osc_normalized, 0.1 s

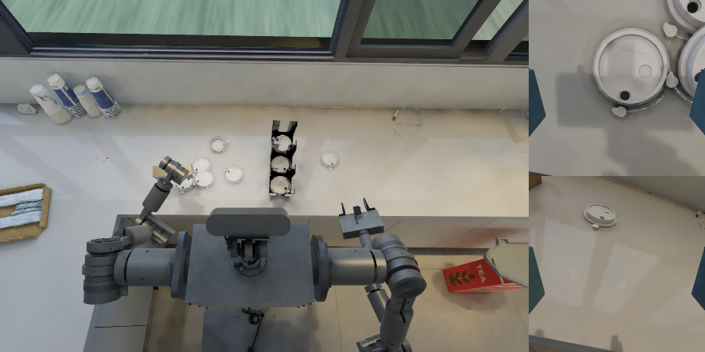R 308 -416 144, 92 -1 -39, 11 -96 28, 82. L 457 350 104, 28 12 -95, 11 -99 -9, 82. Camera -125 -20 1248, 46 -2 -89, -1 -100 1

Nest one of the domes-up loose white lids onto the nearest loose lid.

[0.000, 0.000, 0.000, 0.000, 0.000, 0.000, -1.00, 0.039, -0.133, -0.056, -0.008, -0.096, -0.025, -1.00]
